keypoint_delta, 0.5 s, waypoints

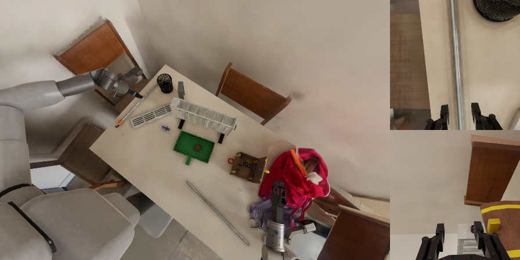R 346 648 -54, 20 0 98, 6 100 -2, 39. L -340 809 445, 19 95 25, 80 0 -59, 30. Camera 871, 0 96 27, 100 0 0

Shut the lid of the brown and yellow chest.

R496557527501501500501501500 L500500500496500503504500497
